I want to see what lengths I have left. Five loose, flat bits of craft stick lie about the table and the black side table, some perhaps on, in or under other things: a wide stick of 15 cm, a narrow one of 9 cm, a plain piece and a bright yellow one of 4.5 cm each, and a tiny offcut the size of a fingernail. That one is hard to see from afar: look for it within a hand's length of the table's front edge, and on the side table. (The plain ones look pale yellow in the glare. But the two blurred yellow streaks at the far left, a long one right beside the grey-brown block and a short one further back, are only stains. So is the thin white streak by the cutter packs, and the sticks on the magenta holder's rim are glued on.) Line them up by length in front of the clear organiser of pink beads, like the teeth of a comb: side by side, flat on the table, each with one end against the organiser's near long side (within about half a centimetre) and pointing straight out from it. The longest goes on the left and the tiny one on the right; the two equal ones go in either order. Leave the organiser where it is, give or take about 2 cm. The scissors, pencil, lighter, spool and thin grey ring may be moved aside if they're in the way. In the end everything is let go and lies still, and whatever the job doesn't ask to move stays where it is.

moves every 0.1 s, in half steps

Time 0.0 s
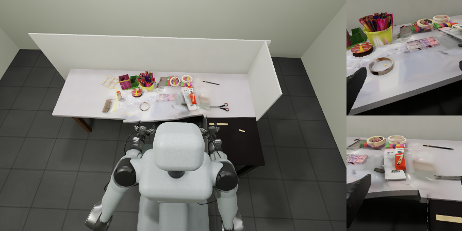C561 R561789399491525596600502509100e575769235 L455792400518527595598502481100e411762243

R521510500495492497460
R539518499491484492460
R575530501486476485460
R594542500480468482460e638460537
R618546503478466478463e650446553
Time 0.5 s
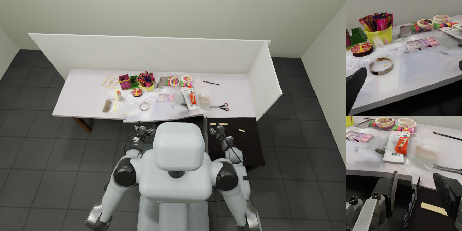C561 R574795398472538588595496531038e596763241 L455792400518527595598502481100e411762243

R621550502476462477476
R624552504474462476491
R626552505476464477500
R623550505478464478500
R623552503475464479500
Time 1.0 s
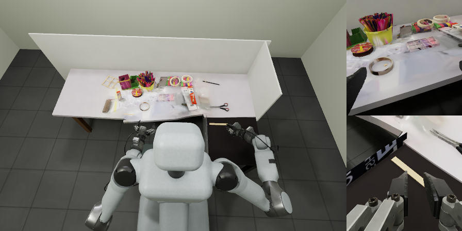C561 R601808398453562563575490566022e626746263 L455792400518527595598502481100e411762243

R623554503473464478500
R623554505476464477500
R624542504475464479500
R625530506475464479500
R606526516482472483500
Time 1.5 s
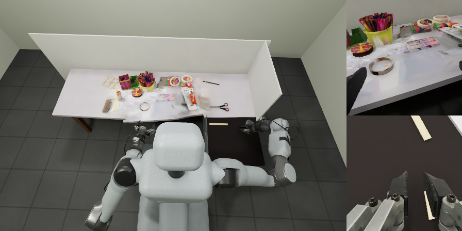C561 R629819397450582528544496590022e635739294 L455792400518527595598502481100e411762243

R577530518485478489500
R545530510488484493500e485496588
R528520511494492494500e493484561
R521514500496496495500
R505506498
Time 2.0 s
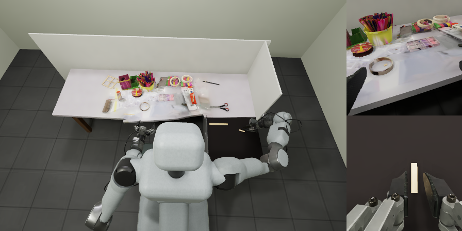C561 R638825399453587517534500594022e631740312 L455792400518527595598502481100e411762243

hold
hold
hold
R500516500
R500526500
R497530501
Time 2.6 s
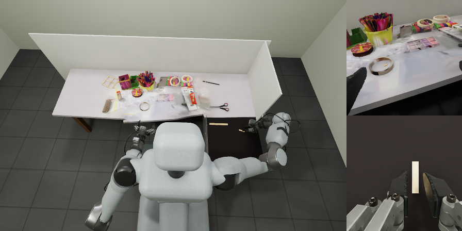C561 R638828399452587516533501594022e630741314 L455792400518527595598502481100e411762243

R500520500
R500514500e505488503
R501514503e507484504
R507518495
R504510498
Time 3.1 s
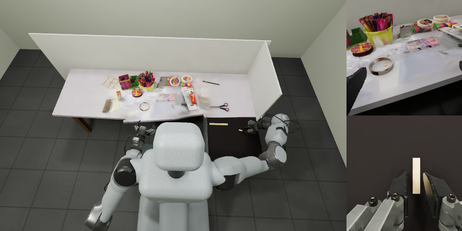C561 R638832399453587516533501594022e630740315 L455792400518527595598502481100e411762243

R500508500
R499510502
R499512502
R499510502e504488505
R500506500e506486501
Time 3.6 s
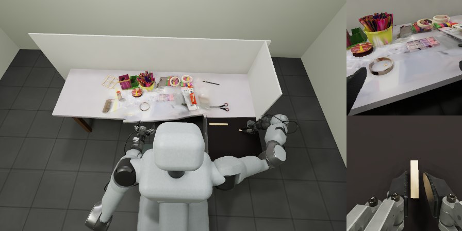C561 R638833400452586517534500594022e630739316 L455792400518527595598502481100e411762243

R507506492
R506506494
R503506495
R503506495
R503506495
R501506494
R500506496
R500506496
R500506496
R500506496
R500506496
R500506496
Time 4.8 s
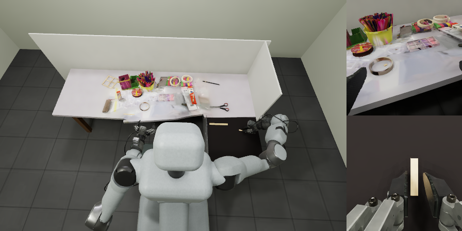C561 R638833400452586517533500594022e630739317 L455792400518527595598502481100e411762243

R500506496498502499478
R500504496498502499478
R500504496500500500488
R502504497500500500493
R502504497500500500493
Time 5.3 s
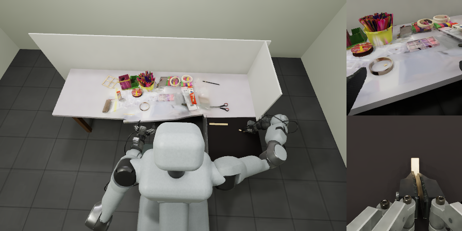C561 R638834399453586517534500594007e631738316 L455792400518527595598502481100e411762243

R502504497498500499493
R502478497
R500450496
R481436510502506501493
R458438522502512501493
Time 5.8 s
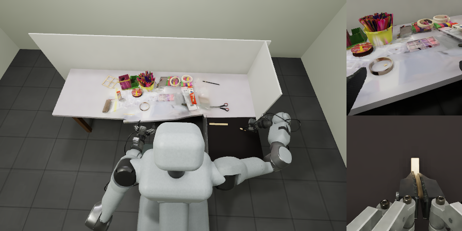C561 R637825400454587518538501592007e634734311 L455792400518527595598502481100e411762243

R420446533502516501493
R395448544503520499493e523460456
R378470546502520501493e514476471
R372490543502520501493
R368498542500520500493
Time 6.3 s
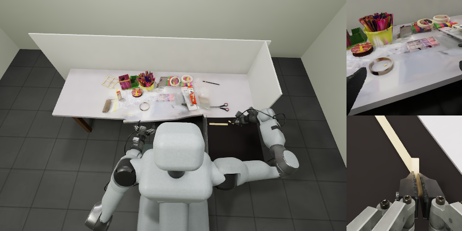C561 R611818411460587528558501581007e637730304 L455792400518527595598502481100e411762243

R369494545502520501493
R367490551502520504493
R369492548501522503493
R370490551502522501493
R371490549503522502493
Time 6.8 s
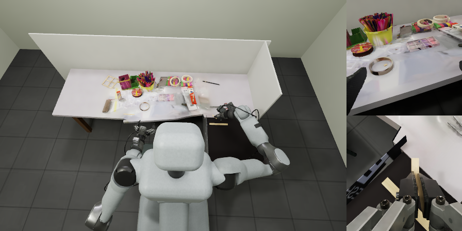C561 R580818425466586537575501566007e632737311 L455792400518527595598502481100e411762243

R373490550502522501493
R387496546499522497493e485424608
R380498549500524496493e465458611
R377496547500520496493
R377494547500520500493
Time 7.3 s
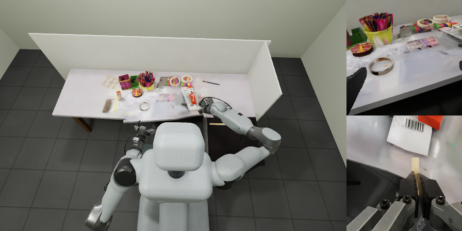C561 R549818437476587544588500547007e624729336 L455792400518527595598502481100e411762243

R377494550502524501493
R381494552502526501493
R377494550501524503493e404524584
R383496553499524502493e395512583
R387494558501524498493
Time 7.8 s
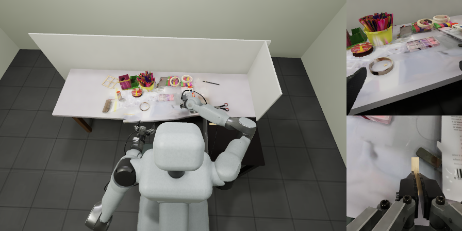C561 R518818450487587548597500526007e600737356 L455792400518527595598502481100e411762243

R386502555502526501493
R385510552501526503493
R416534542499524502493e381508540
R437548533497520501493e397504527
R474542526499514497493
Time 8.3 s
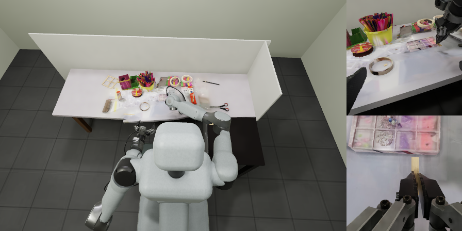C561 R494824460495587550600501507007e571741366 L455792400518527595598502481100e411762243

R481528517500510500493
R496518507500506500493
R501506503
hold
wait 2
R504510505
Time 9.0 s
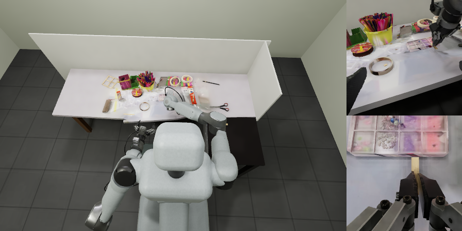C561 R493827462497586550600501504007e566743367 L455792400518527595598502481100e411762243

R509524508
R510526503
R503522499
R496512500
R497510498
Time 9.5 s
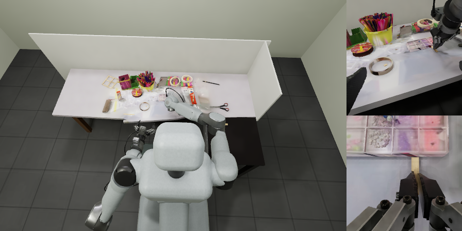C561 R494832463497586550600501504007e565744366 L455792400518527595598502481100e411762243

R498506499500500500514e497490505
R499502497500500500508e497488505
R499498502501500498505
hold
hold
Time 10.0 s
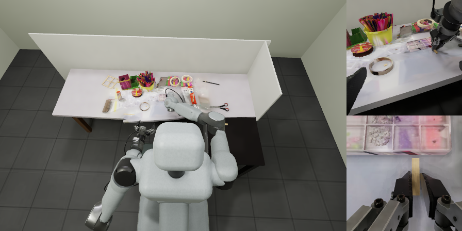C561 R494833462498586550600501503015e565743367 L455792400518527595598502481100e411762243

hold
R500476500
R500454500
R518440492499512502513
R539442483498524503513
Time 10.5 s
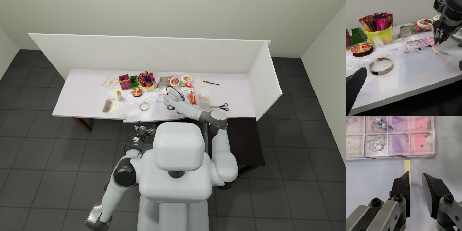C561 R498825461502587549600500496022e569741367 L455792400518527595598502481100e411762243

R566450468497534505509
R588454458497540505500
R600476449497544505500
R602492445496544507500
R604500442496542507500
